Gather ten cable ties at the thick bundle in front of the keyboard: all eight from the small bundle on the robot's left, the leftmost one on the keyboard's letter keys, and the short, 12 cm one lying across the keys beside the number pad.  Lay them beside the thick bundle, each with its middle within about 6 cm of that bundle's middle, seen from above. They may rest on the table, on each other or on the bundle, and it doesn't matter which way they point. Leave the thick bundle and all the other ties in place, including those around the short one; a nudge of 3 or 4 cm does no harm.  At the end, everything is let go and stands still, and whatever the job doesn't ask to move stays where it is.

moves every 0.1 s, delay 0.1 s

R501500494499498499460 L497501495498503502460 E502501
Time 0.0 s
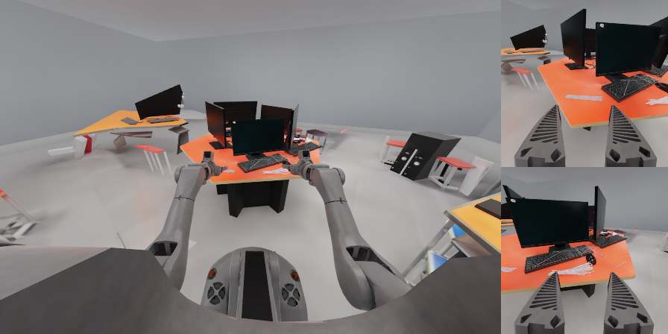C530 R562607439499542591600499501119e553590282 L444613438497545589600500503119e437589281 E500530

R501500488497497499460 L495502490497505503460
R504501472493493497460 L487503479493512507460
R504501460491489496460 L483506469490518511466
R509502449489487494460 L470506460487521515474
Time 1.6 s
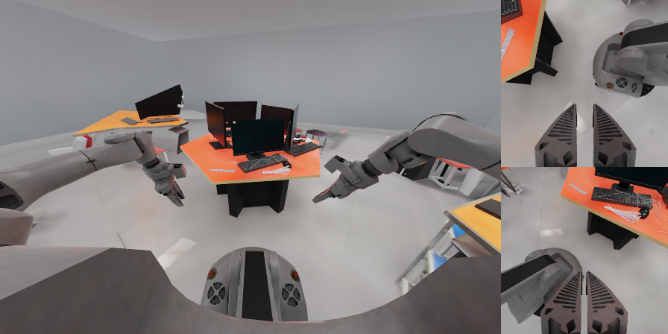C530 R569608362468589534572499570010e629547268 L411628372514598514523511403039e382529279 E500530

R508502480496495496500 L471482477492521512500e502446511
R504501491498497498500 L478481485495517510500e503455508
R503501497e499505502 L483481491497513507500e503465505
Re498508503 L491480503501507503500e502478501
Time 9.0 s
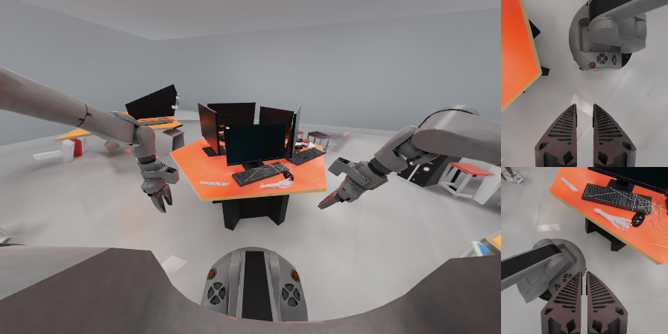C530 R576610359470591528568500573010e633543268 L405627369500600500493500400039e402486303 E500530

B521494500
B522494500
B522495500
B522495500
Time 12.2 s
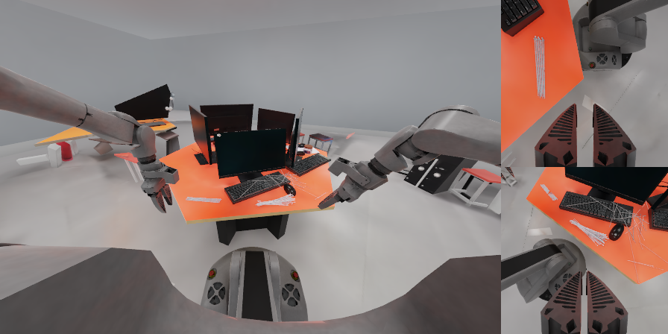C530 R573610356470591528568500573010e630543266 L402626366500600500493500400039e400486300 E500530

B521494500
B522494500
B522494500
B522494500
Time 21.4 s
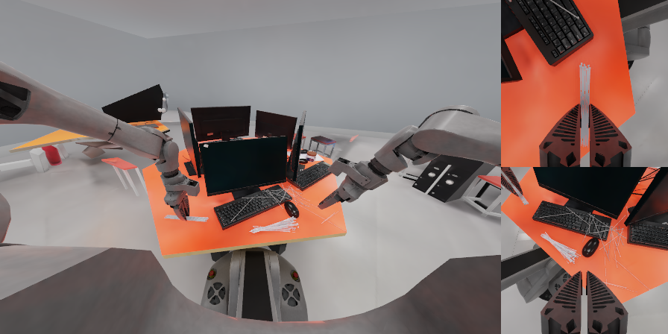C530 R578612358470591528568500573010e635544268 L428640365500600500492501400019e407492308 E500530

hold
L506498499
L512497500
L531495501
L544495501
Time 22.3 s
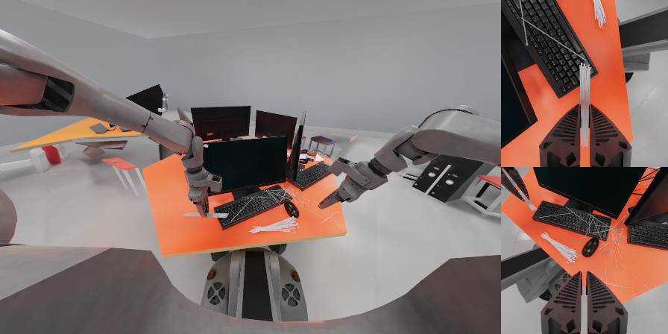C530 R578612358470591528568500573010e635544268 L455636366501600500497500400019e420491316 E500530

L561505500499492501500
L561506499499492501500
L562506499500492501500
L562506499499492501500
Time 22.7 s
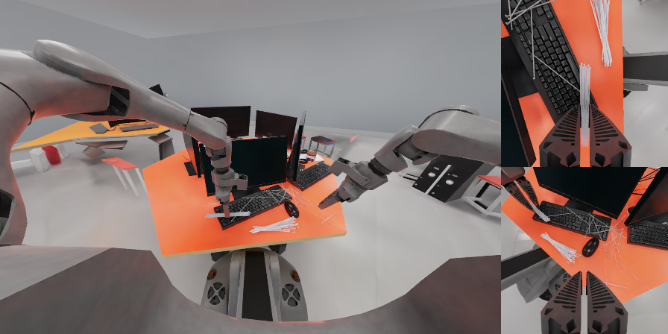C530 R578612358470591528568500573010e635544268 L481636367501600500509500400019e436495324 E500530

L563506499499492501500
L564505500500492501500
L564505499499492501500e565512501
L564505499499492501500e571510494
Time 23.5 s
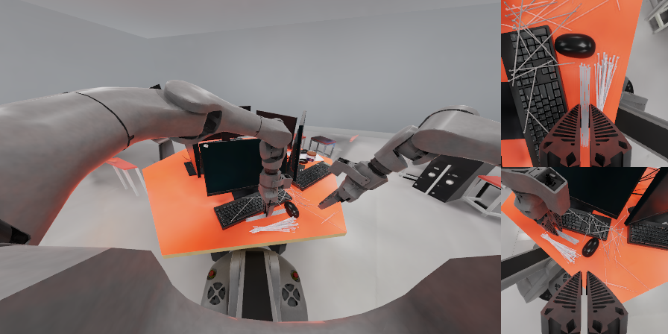C530 R578612358470591528568500573010e635544268 L525638368500600500531500405019e476506325 E500530

L507522498e518511494
L510516499
L507513498
L505510497
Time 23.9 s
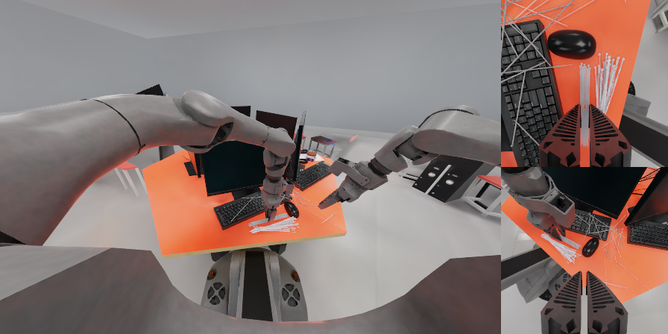C530 R578612358470591528568500573010e635544268 L527646367499600500531501405019e483511323 E500530

L504505499
L503502501
L503501502
L503501502
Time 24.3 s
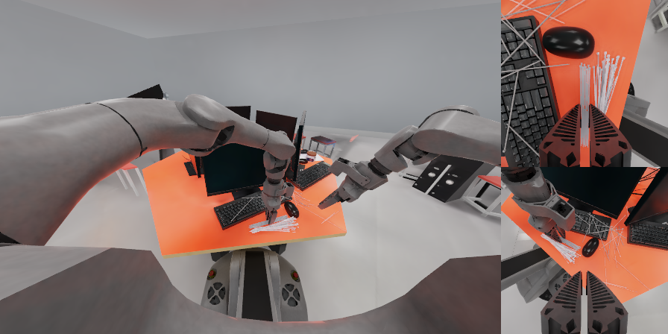C530 R578612358470591528568500573010e635544268 L528648367499600500531500405019e483512323 E500530

L503500502
L503500501
hold
hold
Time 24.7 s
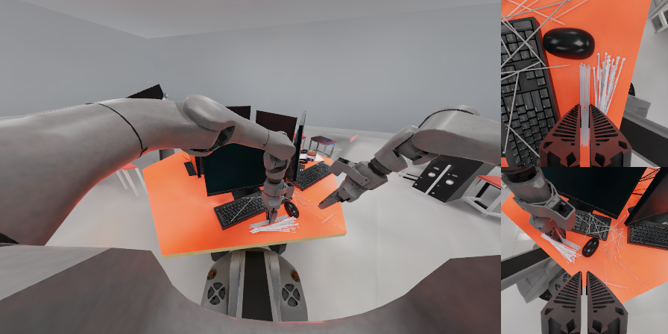C530 R578612358470591528568500573010e635544268 L528648367500600500531500405019e483512323 E500530

hold
L500500500500500500514
L500500500500500500508
hold
hold
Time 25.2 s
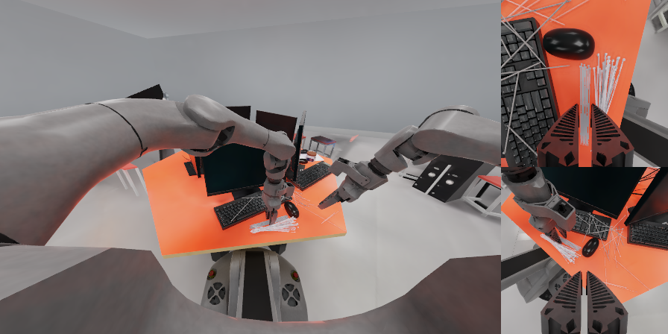C530 R578612358470591528568500573010e635544268 L528648367500600500531500405028e483512323 E500530

hold
hold
L500494500
L500488500
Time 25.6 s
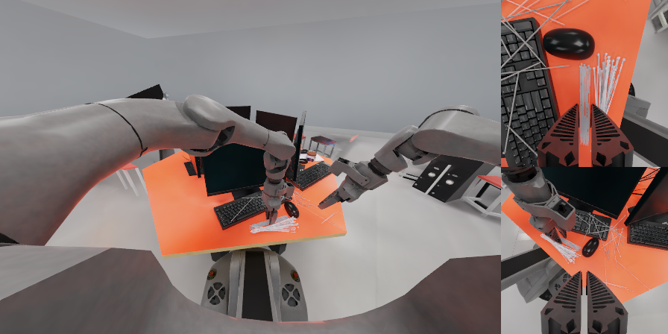C530 R578612358470591528568500573010e635544268 L529648367500600500531500405028e483512323 E500530

L496476501500499500495
L491468499499499500495
L475475500500491501495
L462485497501483501495e464479508
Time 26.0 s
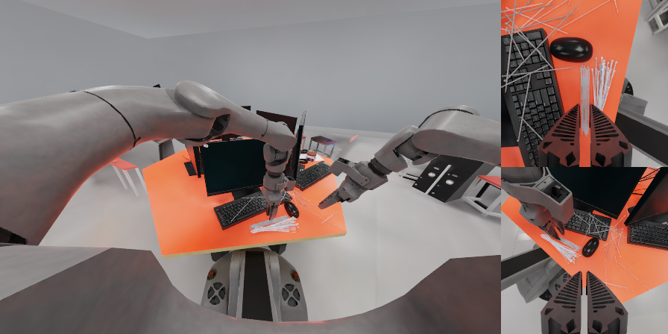C530 R578612358470591528568500573010e635544268 L527639367501600500532500405022e479506324 E500530

L443494497502477501495e451479509
L438494500504475501500
L435494501504474501500
L437495499503474500500
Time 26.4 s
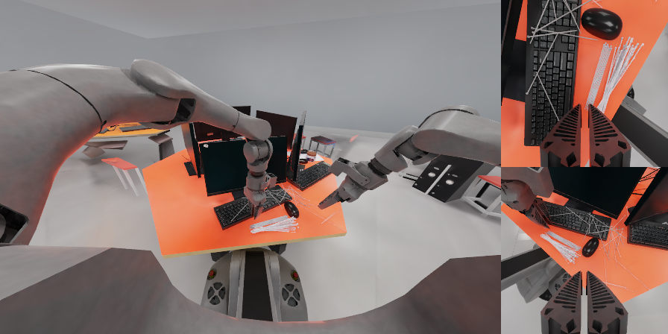C530 R578612358470591528568500573010e635544268 L506637365498600503560504420016e461498327 E500530

L446495499503478500500
L455496499503481500500
L472503499501487499500
L484509500500493499500
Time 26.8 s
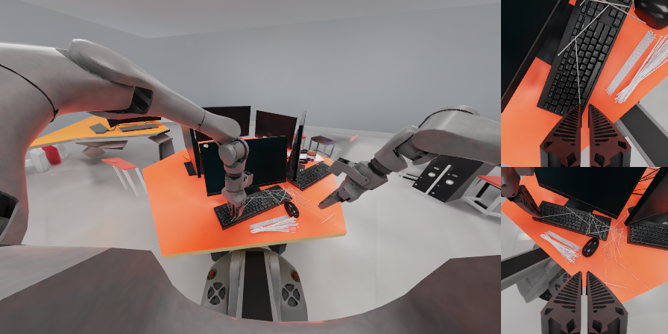C530 R578612358470591528568500573010e635544268 L486637364496600507580507440016e444494325 E500530

L493513498500497499500e499503501
L497515498e504505502
L502507500
L501503500
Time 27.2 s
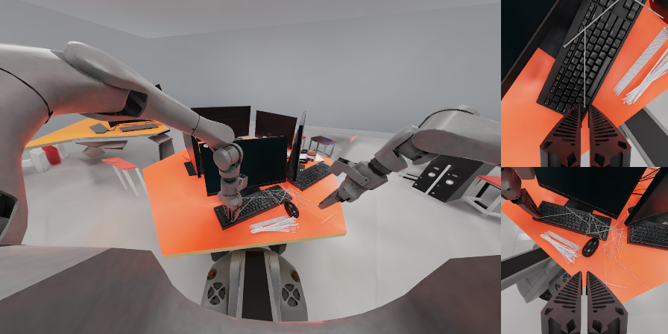C530 R578612358470591528568500573010e635544268 L483641364496600507582507444016e441495325 E500530

hold
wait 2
L499505500
L498509501
L498507500
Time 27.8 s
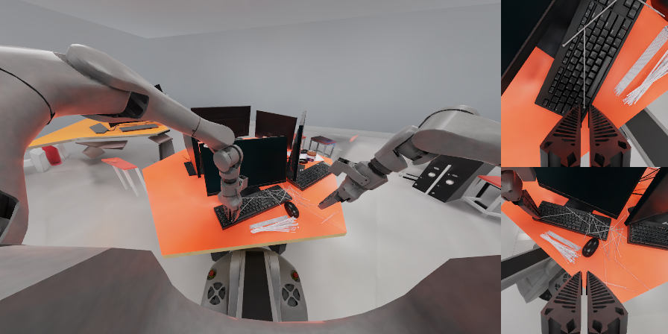C530 R578612358470591528568500573010e635544268 L483643364496600507582507444016e442496326 E500530

L499503500
L500501500500500500495
L500501500500500500495
L500501500500500500495
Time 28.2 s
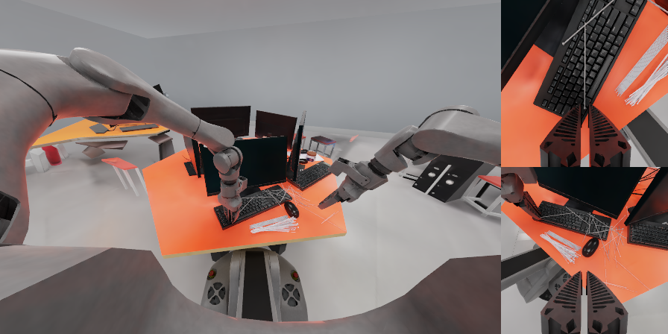C530 R578612358470591528568500573010e635544268 L482644364496600507582507444014e442497326 E500530

L499499500500500501495
L499499500500500501495
L499499500500500500495
hold
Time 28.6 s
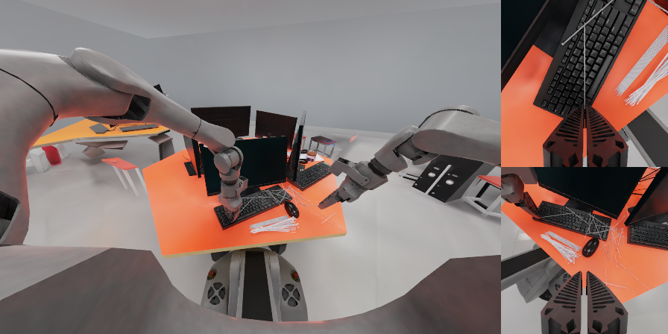C530 R578612358470591528568500573010e635544268 L483644364496600507582507443002e442497326 E500530

hold
hold
L500493499500500500508
L501488498
L506483495
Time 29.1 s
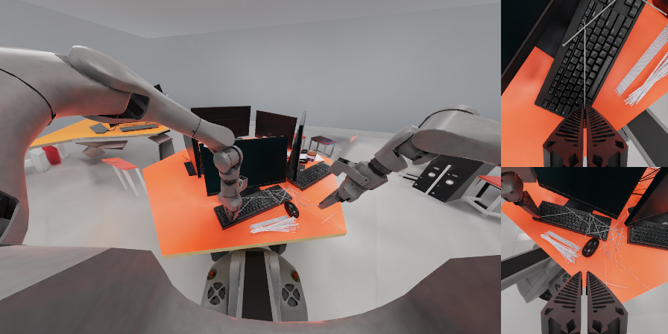C530 R578612358470591528568500573010e635544268 L483642364496600507582507443002e442496326 E500530

L510480492
L507486494
L502494497
L500499498
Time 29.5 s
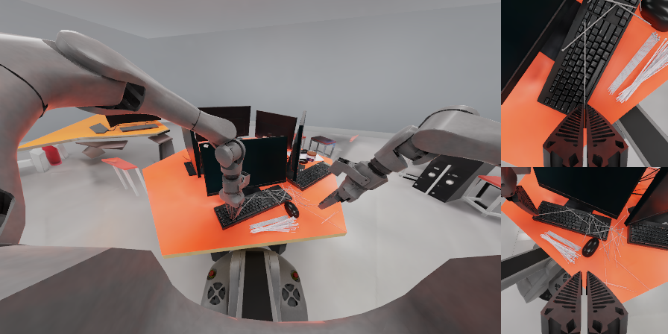C530 R578612358470591528568500573010e635544268 L485637363497600507582507444002e442492324 E500530

L500500497
L500500497
L501500498
hold
hold
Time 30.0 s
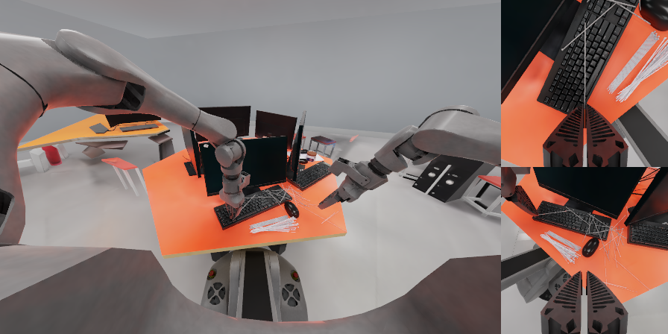C530 R578612358470591528568500573010e635544268 L485636362496600507582507443002e442492324 E500530

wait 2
L503500500499503500500
L507500500499506500500
L516501500499515499500
L523502499498521498500
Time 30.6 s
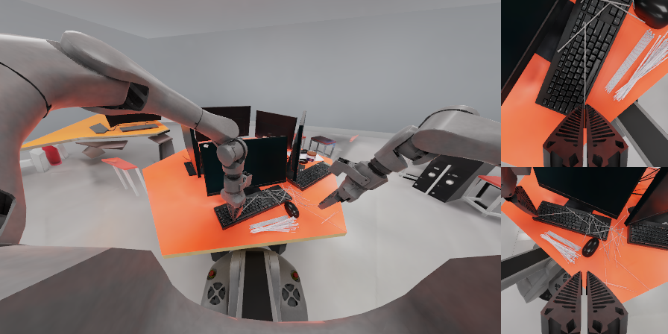C530 R578612358470591528568500573010e635544268 L488636362497600506578506438002e444492325 E500530

L530503496497527498500
L534504496497531498500
L530505494497528499500
L523507494497524499500
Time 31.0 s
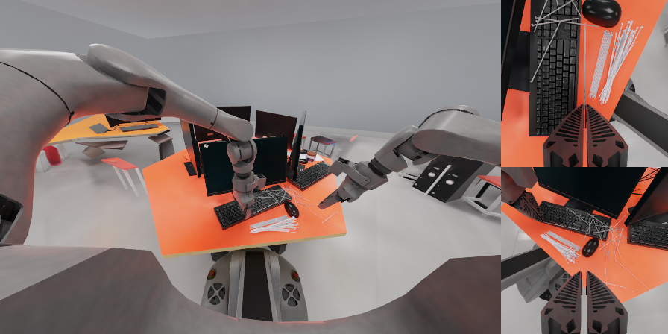C530 R578612358470591528568500573010e635544268 L500636362502600504548502412002e450495326 E500530

L516513496498515499500
L510518497499506500500e516507502
L506521500e513509502
L505520501
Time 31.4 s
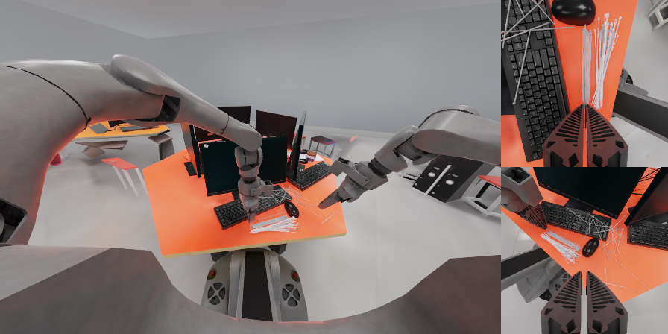C530 R578612358470591528568500573010e635544268 L505642360503600501532500405002e456498327 E500530

L502516501
L501512502
L501506504
L500503504
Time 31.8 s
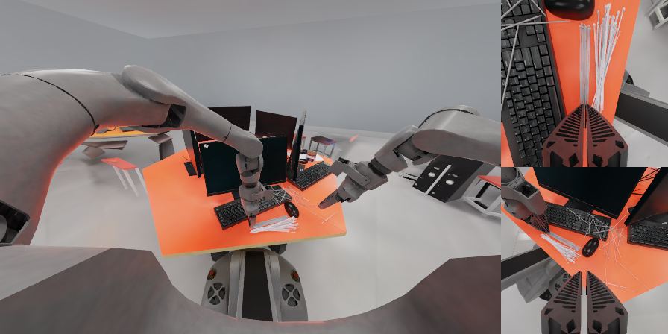C530 R578612358470591528568500573010e635544268 L506647359503600500532499405002e458501328 E500530

L500501504
L500501503
L500501503
L500501504
L500501503
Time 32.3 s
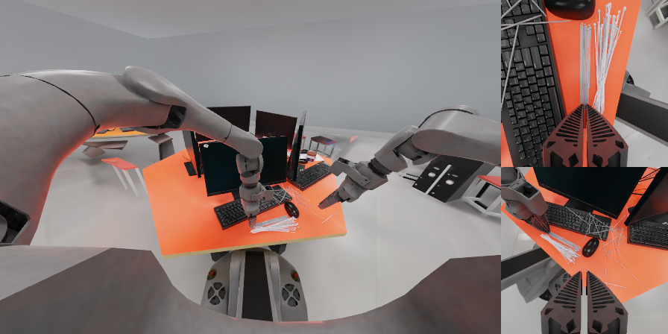C530 R578612358470591528568500573010e635544268 L506647360503600500531499405002e458502328 E500530

hold
hold
hold
L500500500500500500514
L500500499500500500512
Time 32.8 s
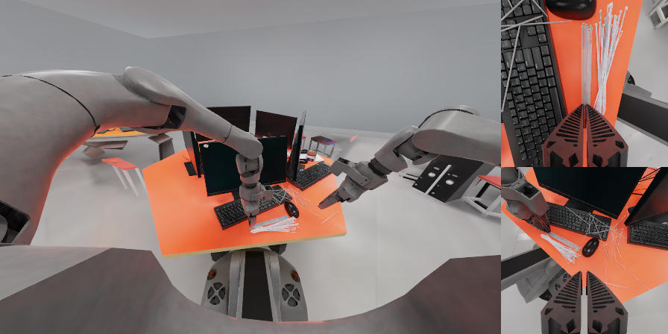C530 R578612358470591528568500573010e635544268 L506648360503600501531500405005e458502328 E500530

L500500500500500500507
hold
hold
hold
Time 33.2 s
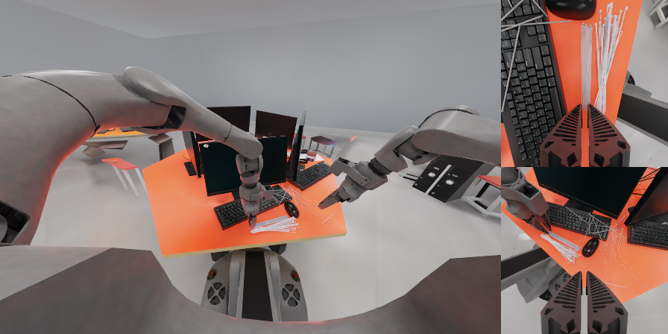C530 R578612358470591528568500573010e635544268 L506648360503600501531500405013e458502328 E500530

L500494500
L500488500
L500474499
L499462497
L488460497500499499532
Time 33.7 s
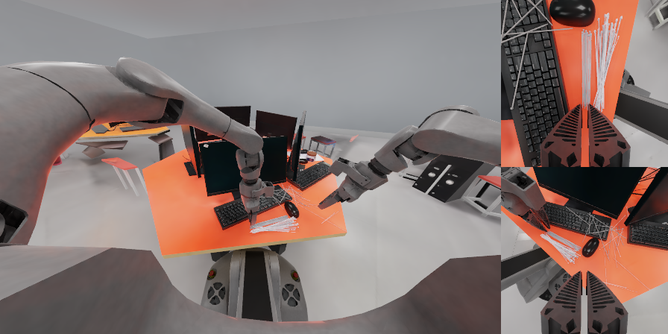C530 R578612358470591528568500573010e635545268 L506641361503600501531500405013e456497327 E500530

L478463495500498499532
R497502504e496511509 L461473492500496498517
R494504508499501499500e492516517 L448481491501495497500
R483506518499501499500 L442486492502494497500e441481477
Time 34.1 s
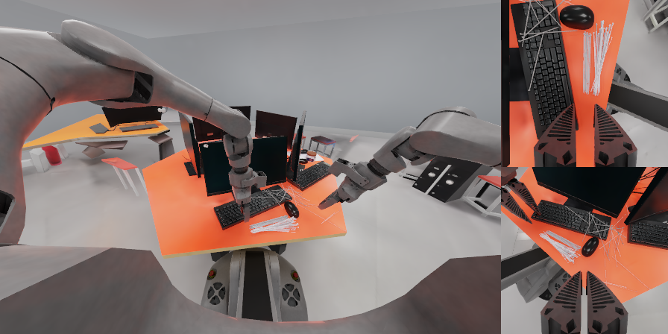C530 R578614358471592526569501573010e634546270 L495629358505600501533500406044e443488322 E500530

R477502533501500498500 L444486494502494496500e443484472
R470496547502501498500 L445484494502494496500
R467494556502501497500 L446485492502494495500
R463495559502501497500e468484563 L453487493502495496500
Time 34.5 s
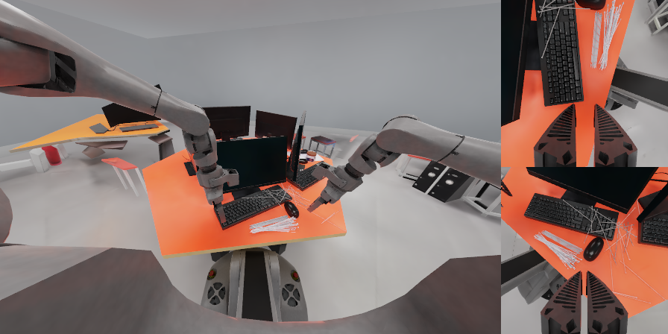C530 R569623365475594521569503572010e629548285 L471625354508600504540500409044e421483312 E500530

R460495560502501497500 L460487494502495496500
R459501553501501498500 L472490496501497497500
R459509544498500498500 L483493497
R465511536498500498500 L492496498
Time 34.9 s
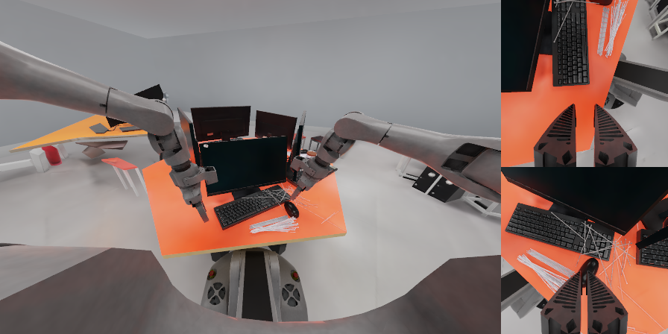C530 R556626386479596521571500570010e614545306 L457622352513599506545500411044e405483301 E500530

R469509533499500498500 L497498499
R478508523499500498500e471486522 L498499499
R484503516e482483515 L498500499
R492493514 L498500499
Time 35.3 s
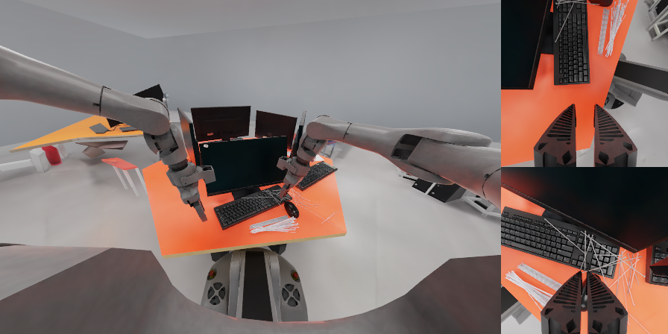C530 R546631395483597518571500570010e601543317 L456621352513599506545500411044e404483299 E500530

R496495506 L498500499
hold
hold
hold
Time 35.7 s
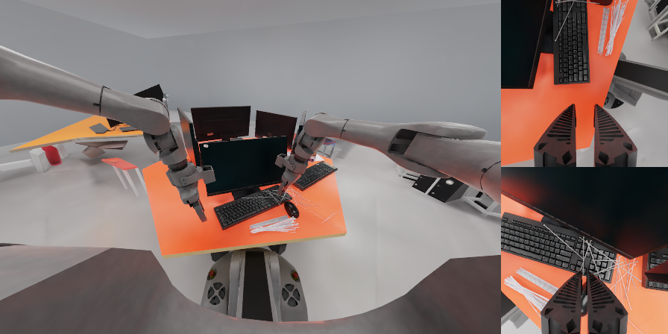C530 R545630398482597519571499570010e599541319 L455621352513599506545500411044e404483299 E500530

hold
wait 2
R496502504
R492504508501500501500
R483508517503500503500
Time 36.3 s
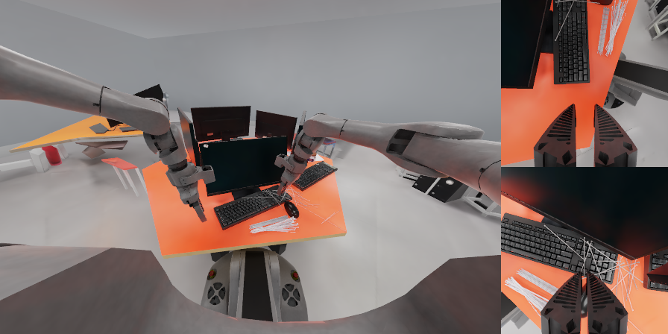C530 R544630399482596519571500570010e598541319 L455621352513599506545500411044e404483299 E500530

R478513524505500505500e491503503
R475514524505500505500e490504503
R476509525505500505500
R482511516503500503500
